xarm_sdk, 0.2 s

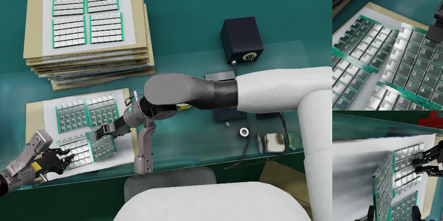R 301 174 94, -8 66 -75, -11 74 66, 48. L 273 317 25, 39 -49 -78, -79 -61 -1, 17. Camera 119 23 815, 31 -4 -95, -14 -99 0
right.set_servo_cartesian([301.4, 173.6, 93.7, 138.5, 0.6, -172.4])
right.set_gripper_position(575)
left.set_servo_cartesian([273.1, 316.8, 24.7, -179.4, -38.6, -52.6])
left.set_gripper_position(200)

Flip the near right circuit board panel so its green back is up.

right.set_servo_cartesian([295.6, 182.5, 106.4, 130.8, -0.2, -171.9])
right.set_gripper_position(554)
left.set_servo_cartesian([270.1, 317.0, 21.8, -179.8, -38.1, -52.3])
left.set_gripper_position(222)
